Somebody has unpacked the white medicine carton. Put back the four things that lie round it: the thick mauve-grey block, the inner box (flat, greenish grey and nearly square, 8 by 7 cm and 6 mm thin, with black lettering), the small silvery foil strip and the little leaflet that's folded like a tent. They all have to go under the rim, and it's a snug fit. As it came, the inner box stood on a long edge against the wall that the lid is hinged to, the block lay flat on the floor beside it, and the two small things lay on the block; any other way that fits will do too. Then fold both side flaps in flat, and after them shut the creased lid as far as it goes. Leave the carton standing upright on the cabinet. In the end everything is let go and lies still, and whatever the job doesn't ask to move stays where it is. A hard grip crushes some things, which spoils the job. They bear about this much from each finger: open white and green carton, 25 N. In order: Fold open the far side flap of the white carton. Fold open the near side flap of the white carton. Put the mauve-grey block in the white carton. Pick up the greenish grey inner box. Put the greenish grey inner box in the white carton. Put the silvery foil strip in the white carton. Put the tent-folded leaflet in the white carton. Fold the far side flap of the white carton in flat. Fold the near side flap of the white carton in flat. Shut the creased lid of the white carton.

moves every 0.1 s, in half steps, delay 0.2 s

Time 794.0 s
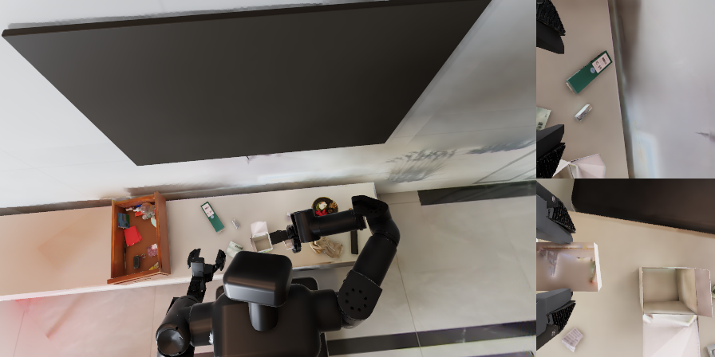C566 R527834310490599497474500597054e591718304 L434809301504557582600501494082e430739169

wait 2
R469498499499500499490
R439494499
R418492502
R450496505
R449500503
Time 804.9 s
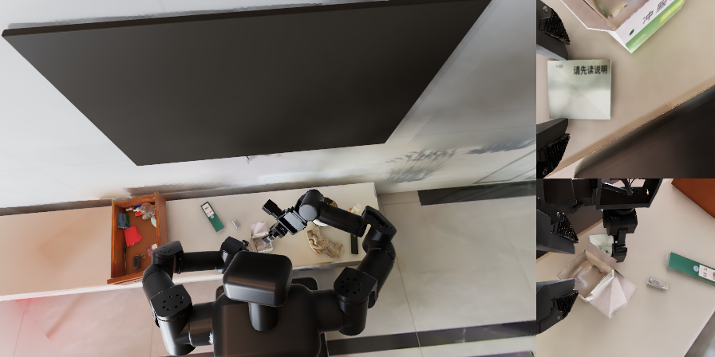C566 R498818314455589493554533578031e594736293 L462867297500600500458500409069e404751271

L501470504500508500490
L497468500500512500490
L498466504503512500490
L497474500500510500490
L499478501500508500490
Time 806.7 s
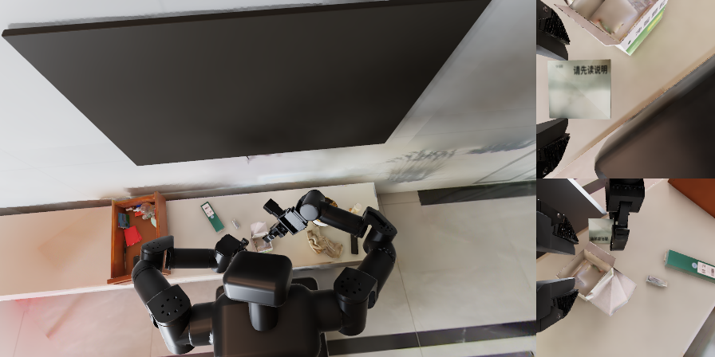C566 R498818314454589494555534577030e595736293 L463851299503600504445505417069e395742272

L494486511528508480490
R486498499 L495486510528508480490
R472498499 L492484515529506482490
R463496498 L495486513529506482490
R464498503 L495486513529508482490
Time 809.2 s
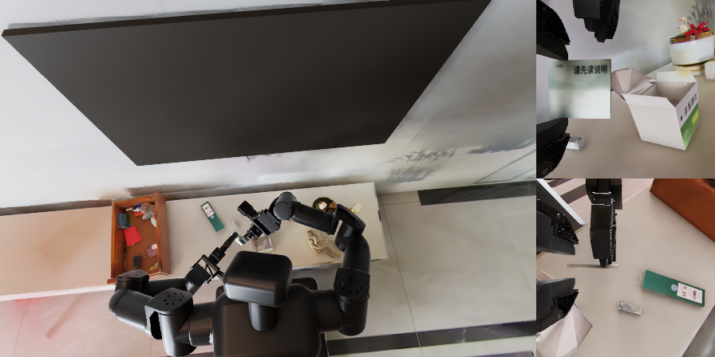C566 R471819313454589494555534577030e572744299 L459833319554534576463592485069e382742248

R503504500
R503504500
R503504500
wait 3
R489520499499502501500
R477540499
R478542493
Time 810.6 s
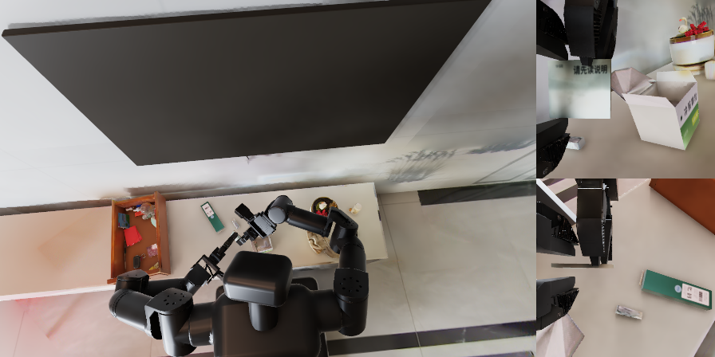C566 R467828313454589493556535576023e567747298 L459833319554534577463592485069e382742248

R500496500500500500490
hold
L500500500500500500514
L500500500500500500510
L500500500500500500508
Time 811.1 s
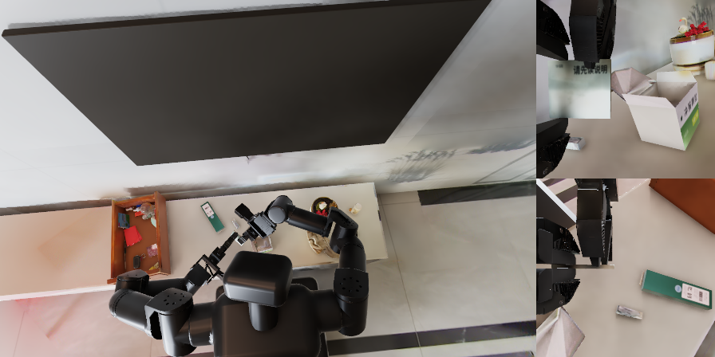C566 R467827312454589493556535575004e567747298 L459833319554534577463592485070e382742248

hold
hold
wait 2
L484490477
L467480455
L457478441
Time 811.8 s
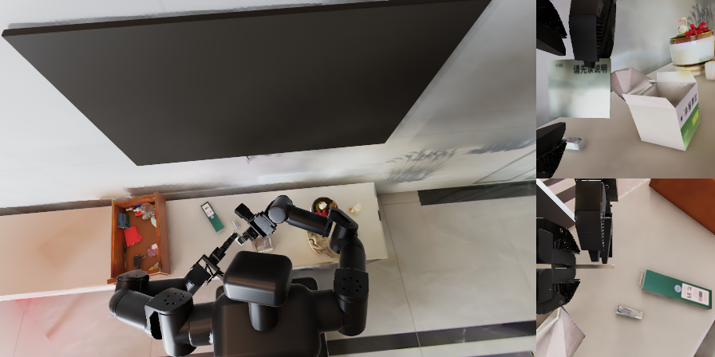C566 R467827312454589493556535575004e567747298 L459832319555534577463592486079e381740246

R513486502507486496497 L471490465487500509500
R525474504516472491497 L482500489474502519500
R528466507517464489497 L490492509474502521493
R530466503516464488497 L487490515475502523493
R532472506516464488497 L490492512474502521490
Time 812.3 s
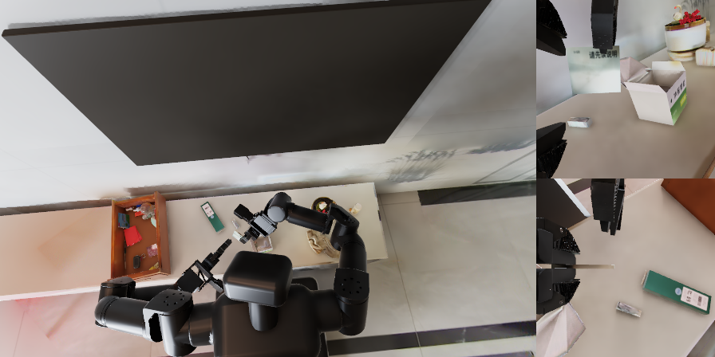C566 R470824313459591494547527584004e568744300 L451832310551549571455585474078e375732242

R531474504515464489497 L489490515474502521493
R537484505515464489497 L489488518474502521492
R541490506515464489497 L488488519474502521495
R547498504512462486497 L489488521474502521492
R544500503512462486497e501438528 L489488521476504522494
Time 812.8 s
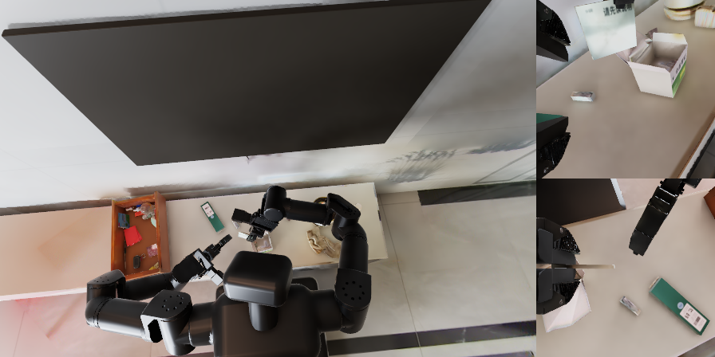C566 R480818315470595495517511598004e567732308 L447833311537578551437561452065e372725245

R544510503512462486497e499440525 L493488522475504520491
R544518506512462486497 L490490522474504521493
R542524502509462486497 L489488529474504521490
R538526500506462486497 L487490528475504520493
R524516497503476492497 L495490524487502512495
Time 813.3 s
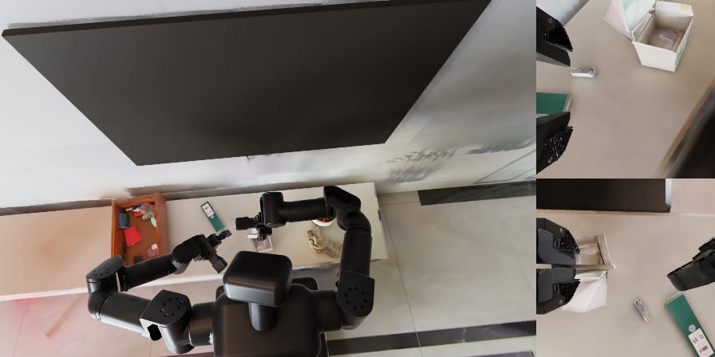C566 R490821316483598497485501599004e567721313 L443832314520594527425532442054e374723253

R511508498502492496497 L492492524485504513491
L485496519478504517492
L493492528487502512494
L493494522493502507485
L491498514491504505486
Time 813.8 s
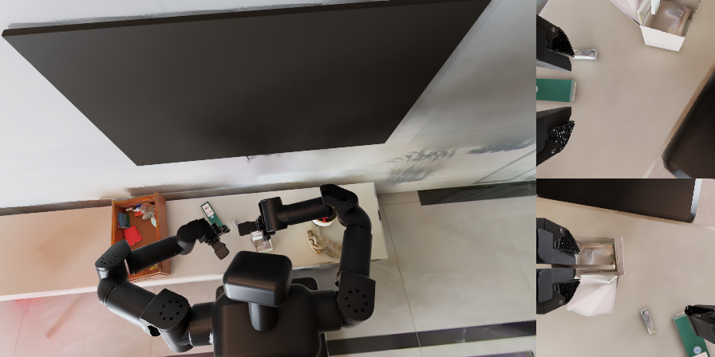C566 R493823316487599496475500597004e566717314 L440832317508599511421513440044e378724263

L489496518493504507489
L491494519493504507500
L494496517493502504500
L492496518494502505500
L494496514496502504500
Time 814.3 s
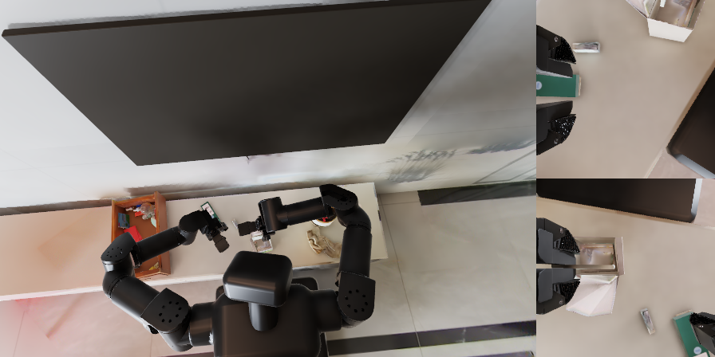C566 R493823316487599497475500597004e566717314 L437831320502600502419503442030e381724269

L500496508
L500496506
L503498503
L503498503
L503498503
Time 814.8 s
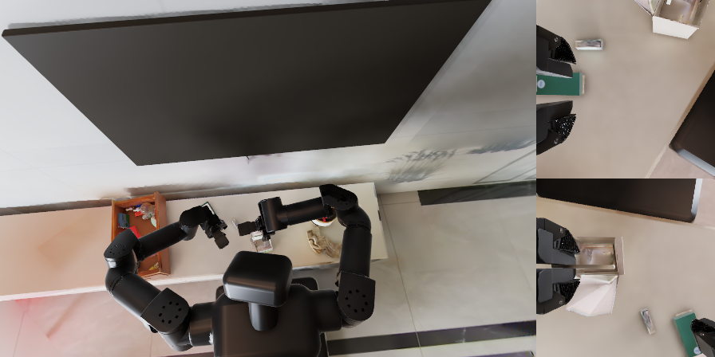C566 R493823316487599497475500597004e566717314 L437831322500600500418500442030e383724271

L500498503
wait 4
R500526503
R500552506
R503560503
R501552504
R500544508
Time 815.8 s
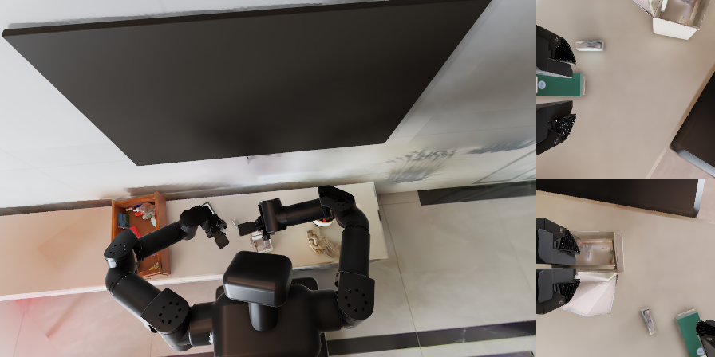C566 R493829317487599497475499597004e565720313 L437831322500600500418500442030e383724271

R500540508e496530490
R500530506e500524492
R499520499
R496514498497500503497
R499516499
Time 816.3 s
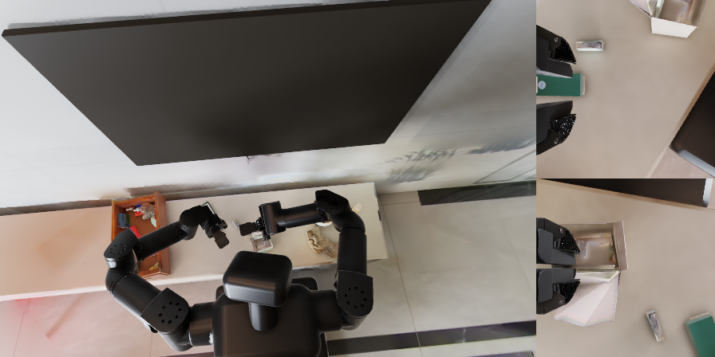C566 R493838319487599497475500597004e563725312 L437831322500600500418500442030e383724271

R501516499496502498497
R501516499
R501514499496500498497
R500512497
R500508500497500500514
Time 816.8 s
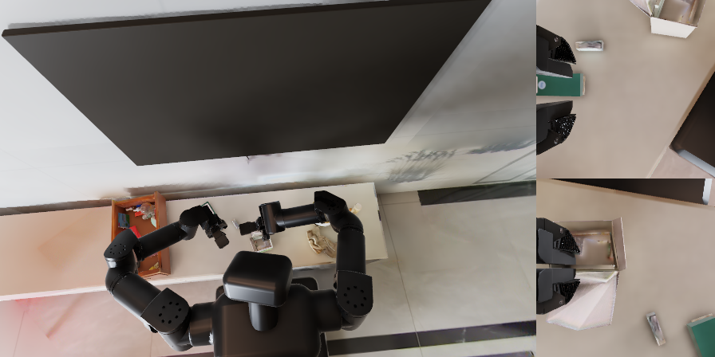C566 R492842319487599494475503597004e561727311 L437831322500600500418500442030e383724271

R500504497497500500505
R499502499499500501507e506510495
Re506512495
R505470493499502501506
R509440492
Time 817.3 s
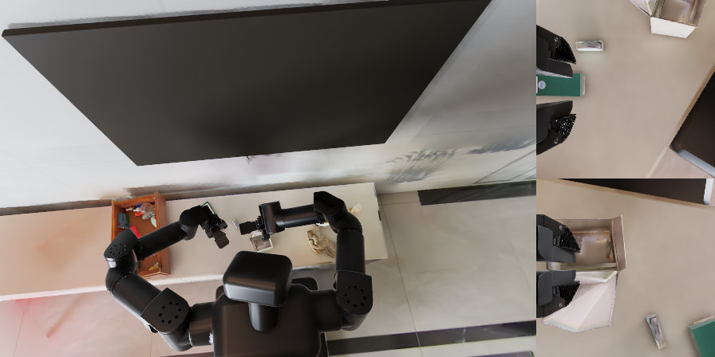C566 R492843320487599493475503597010e561727311 L437831322500600500418500442030e383724271

R515432492501500501515
R522440485501498501514
R529446479500498500523
R529446479501500501517
R516466488501500501511e531496493
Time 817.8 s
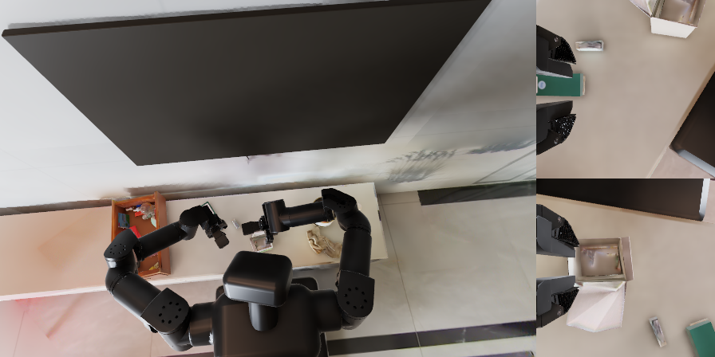C566 R498830315488599492475505597029e569722312 L437831322500600500418500442030e383724271

R503486497e514506495
R496498498
hold
hold
hold
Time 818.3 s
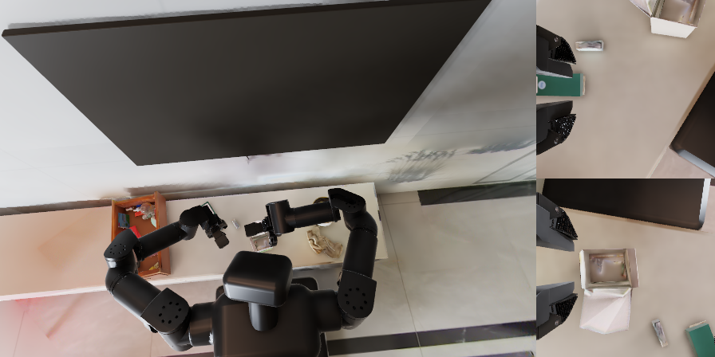C566 R500826314488599493475504597039e573721311 L437831322500600500418500442030e383724271

hold
hold
hold
R512512513501490499500 L515520516
R523522528504480499500 L530542530
R535528538506476497500 L541554533
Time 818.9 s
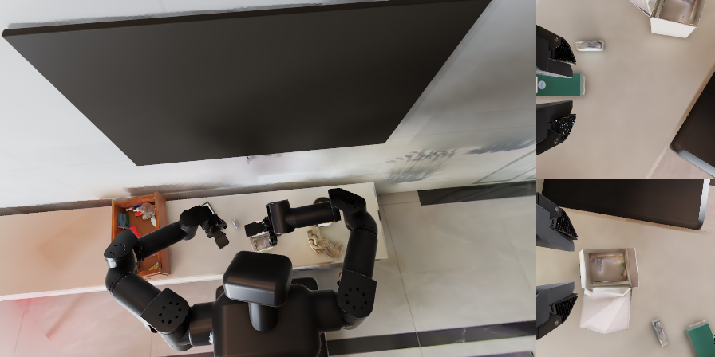C566 R500826314487599493474504596039e573721311 L437832323500600500418500442030e384725272

R526518525503486497500 L525536515
R524518524503486497500 L523536517
R524524532503480497500 L528548528
R535530538504478496500 L541556533
R523518525503486497500 L525536518
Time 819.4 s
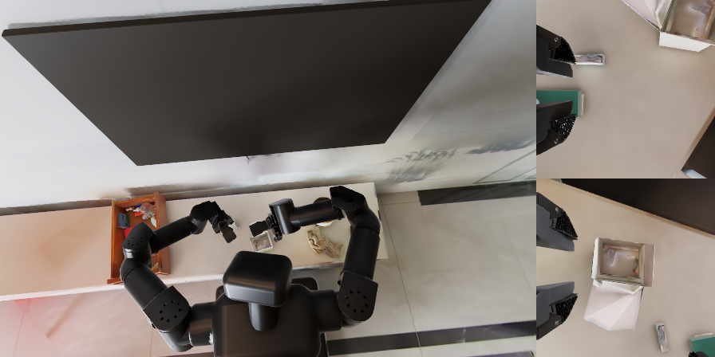C566 R506832322489599494456501590039e574716312 L445843332500600501418501442030e394732279

R520518522503486497500 L523536517499498501500
R523522531504480499500 L529546525
R532528538504476496500 L542556532
R523518525502486496500 L526536517
R525522531503482497505 L508514500
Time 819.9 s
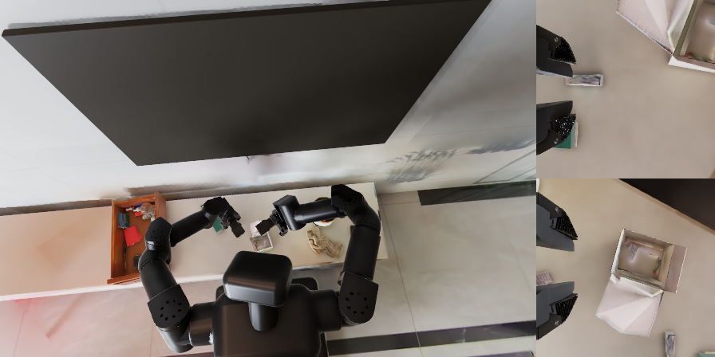C566 R512837329492600496441499581039e574715313 L452853340500600501419500442030e406737285

R531530542504470499505 L497506494
R534526537504478496500 L497504494
R535528538503480494500 L499504493
R532532544504470496500 L500504494
R532526538504480496500 L499504496
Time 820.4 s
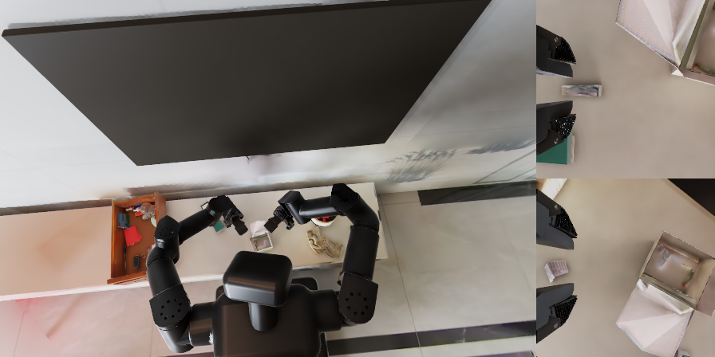C566 R517842336494600497428498569044e573715313 L454855340500600500419500441030e411739287

R530526533502482496500e493520495
R525528534502476496500e487524495
R529528535502478496500
R517516522501488499500
R513512518501490499500
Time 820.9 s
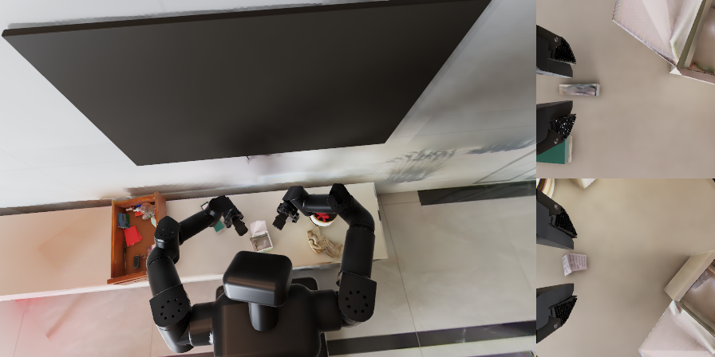C566 R524849345498600498415499552044e571719313 L454855340500600500419500441030e411740287

R512514516501488499500
R512514519501488499500
R512512516501492499505
R509510513501492499500
R508508512501492499500
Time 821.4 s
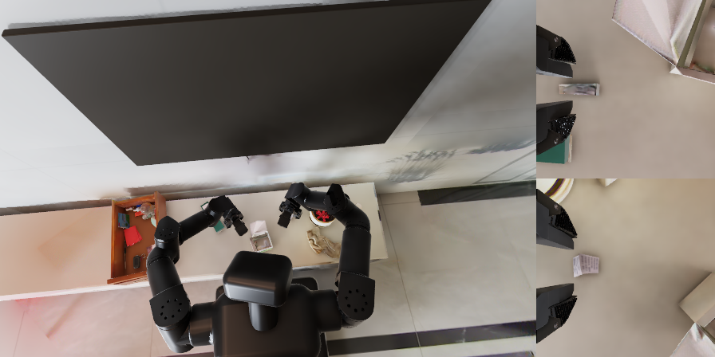C566 R528853350499600499410499543045e567722312 L453855340500600500419500441030e411740287

R507508510501492499500
R508508512500494500500
R507508507500494500500
R503504506
Re504508496
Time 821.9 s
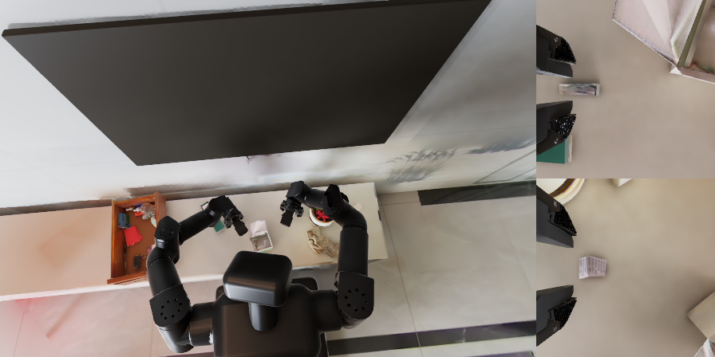C566 R530854353500600500407500538048e566724312 L453855340500600500419500441030e411740287

Re504508496
hold
hold
hold
hold
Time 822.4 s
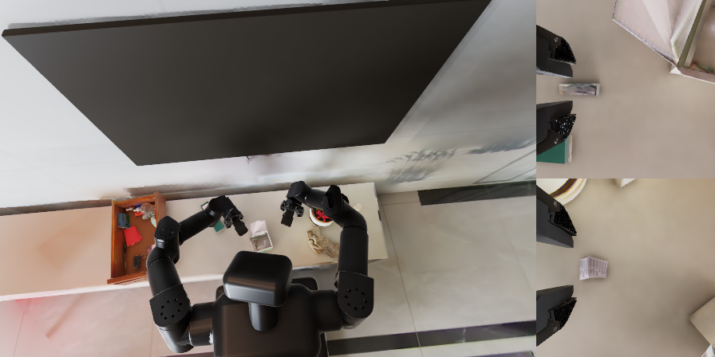C566 R530855353500600500407500537048e566725311 L453855340500600500419500441030e411740287

hold
hold
hold
L505520493
L511540485
L509536483
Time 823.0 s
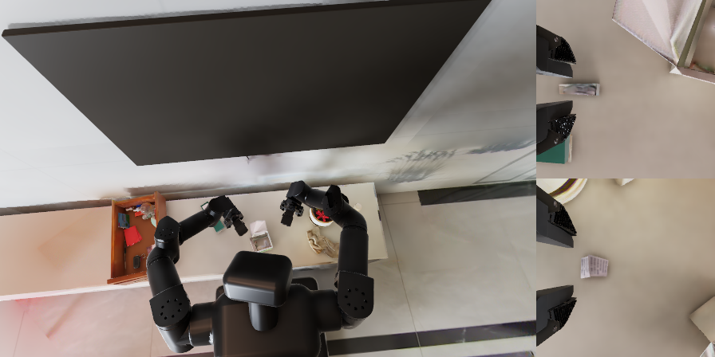C566 R530854353500600500407500537048e566725312 L454856340500600500419500441030e411740287

L503522492
L499514501
L499516501
L500510500500500500491
L500500500500500500491
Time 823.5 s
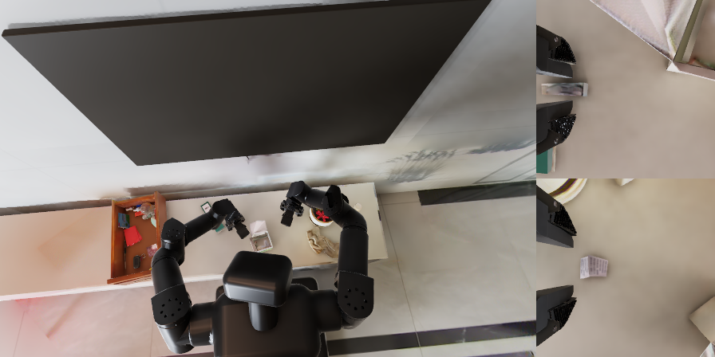C566 R530855353500600500407500537048e566725311 L455863338500600500419500442030e415743286

L500496500501500499483
L499496501501500499488
L497498503500500500490
L500498503500500500494
L500496506500498500494
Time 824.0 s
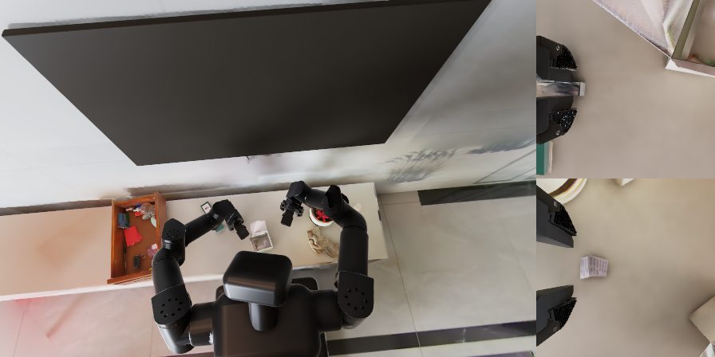C566 R530855353500600500407500537048e566725311 L455863337500600500419500442016e415743286

L498496504500498500494
L500498503500500500504
L500476503
L500454503
L516422494501482499500
L533402480501466499500
L533436483502478496500
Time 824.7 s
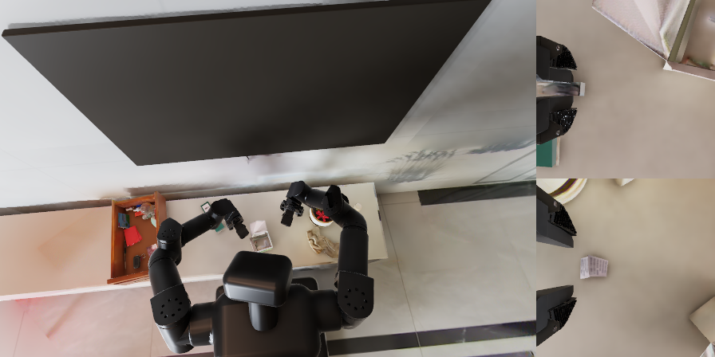C566 R530855353500600500407500537048e566725311 L455857337499600500420499440015e412741285

L516480491500494497500
L497502494
L499502496
hold
hold
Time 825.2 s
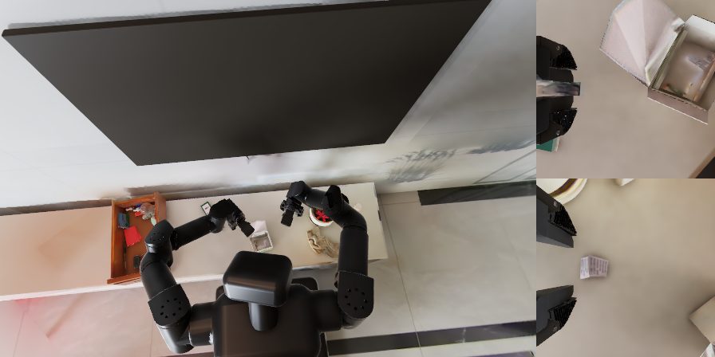C566 R530855353500600500407500537048e566725311 L459847335500600501428500430015e405739283

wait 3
L507474496500484497500
L512446492500468494500
L519434491502464490500
L519434488502464490500
L526446481500462492500
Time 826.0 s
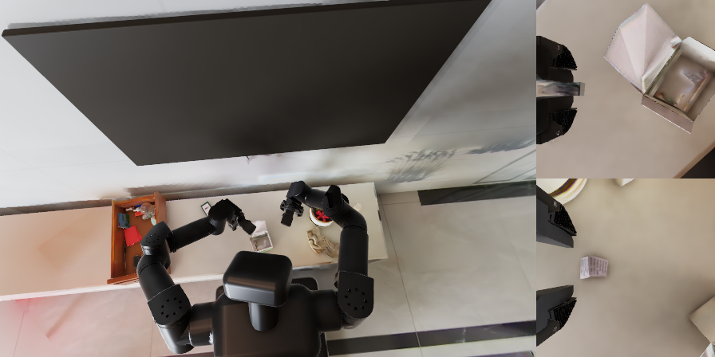C566 R530855353500600500407500537048e566725311 L460838334503600501442503419015e402740280

L534456478500462492500
L545476467499464490500
L554490461499464490500
L563498456496464490500
L566500456496464490500
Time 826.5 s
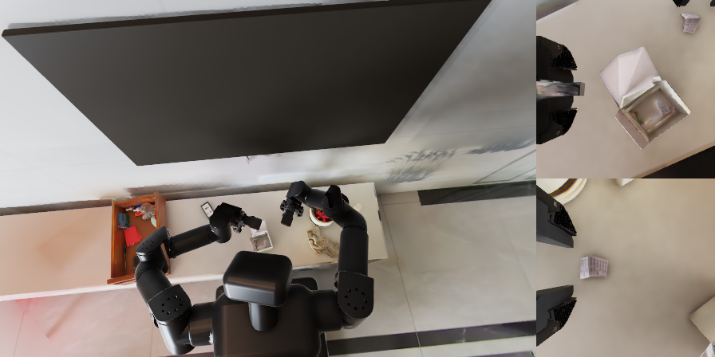C566 R530855353500600500407500537048e566725311 L468829328509600503473506404015e402744276

L564500458499464490500
L563500456496464490500
L563502456496464490500
L561502460496464490500
L559514457495464488500
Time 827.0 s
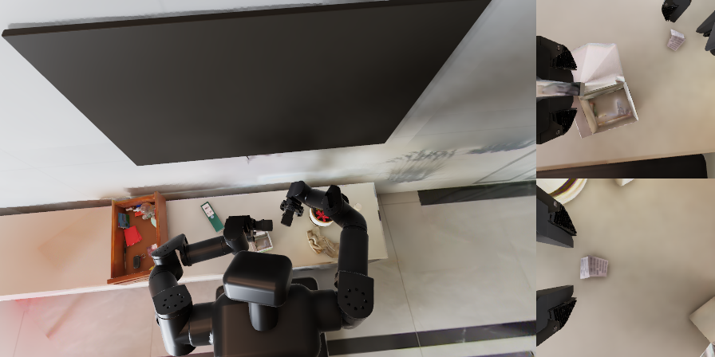C566 R530855353500600500407500537048e566725311 L482829318515599505507504400015e413755271

L554524461495464488500
L546534464495478494500
L540538466496494498500
L524542481
L513546488e525522456
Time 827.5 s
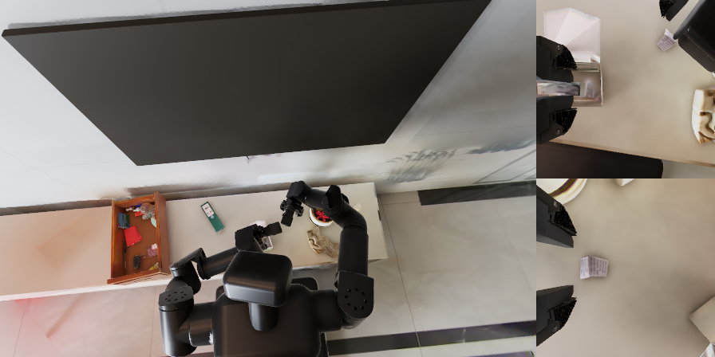C566 R530855353500600500407500537048e566725311 L493834310520598506529500404015e425765262

L505544493e520520457
L503540492
L501522499500498500514
L503508500
L504500502
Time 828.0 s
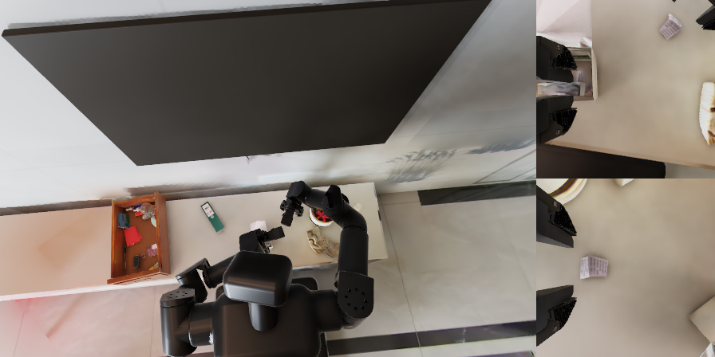C566 R530855353500600500407500537048e566725311 L495844307520598506529500404016e430769255

L503498500501500499496
L492456500500500500494
L482416501500502500495
L458398514e456480526
L439404513e453488502
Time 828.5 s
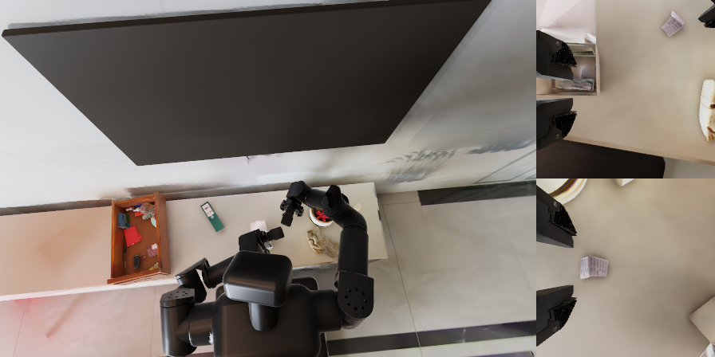C566 R530855353500600500407500537048e566725311 L494837306520598504530498404022e427768256

L456450505
L486486505
hold
hold
R496520487500498500500 L476496492501484499510
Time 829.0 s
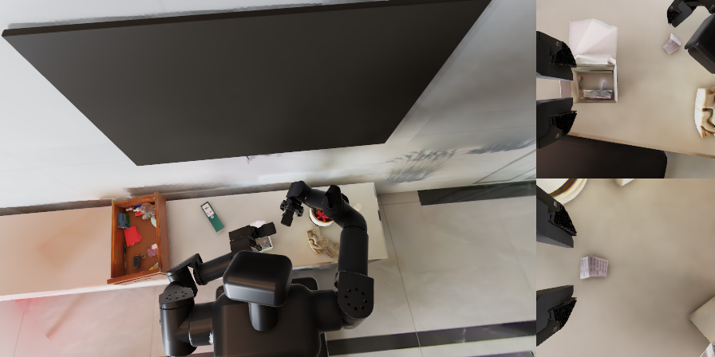C566 R530855353500600500407500537048e566725311 L486825308520598506529500404022e421766257

R491540473500494500500 L453492484502466496510
R490540474 L440498473500458494518
R495526488 L440498473502460493513
R500518503 L442496475500460492519
R499520501 L440496476500460492514e523512403
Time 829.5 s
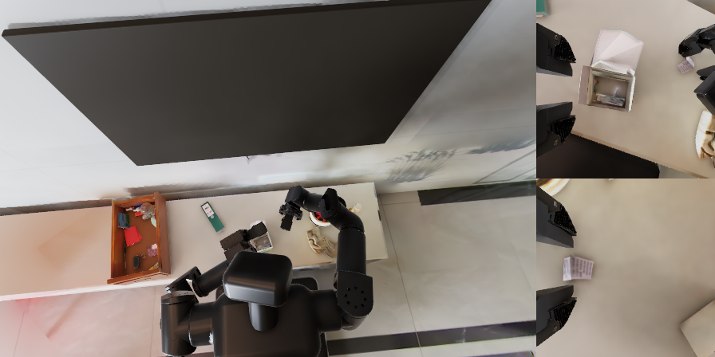C566 R529860349500600500406500534048e564729310 L477823305520597512548501412035e422770244

R497510497500500500489 L440496476500458492519e527506405
R499500499500500500489e509508495 L440498476501460489514
R497494500500500500481e512504495 L440498479501460489519
R494494500499502501486 L440498479501460489514e535494422
R493496498500500500489 L442502477501460489519e549492423
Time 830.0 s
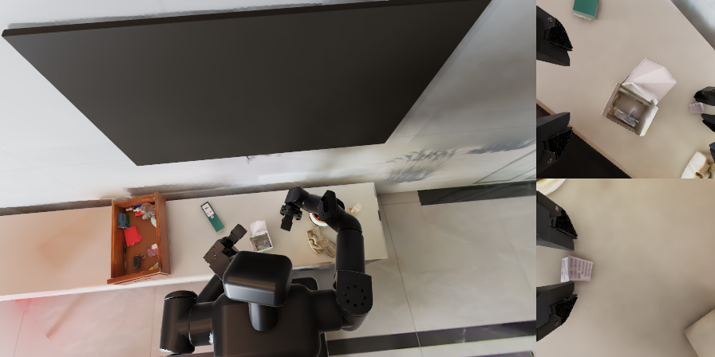C566 R529863350500600500406500534039e563731309 L462822300522595521575497434060e426771223

R497500500500500500494 L440504479499460487514
R497478500 L462502485499476493509
R499456501 L486500494500492497500e526498481
R489446497501506501500 Le527500489
R481454491501510501507
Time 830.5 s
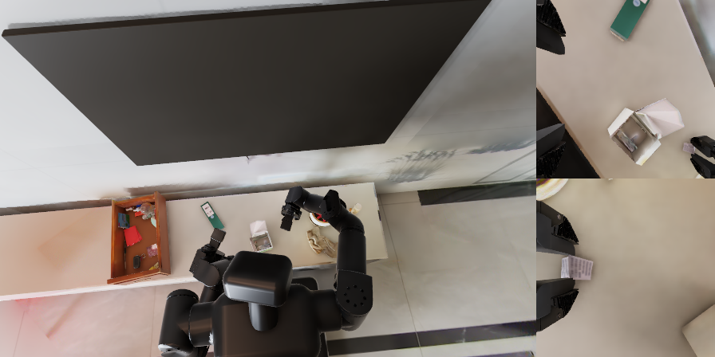C566 R530860349501600500406501535028e565730309 L450822296523593528590491457082e433770210

R478464485499510501500e530484500
R483472491499510501500e524492497
R486478494500508503500
R488482492500506503500
R490482495501506501500
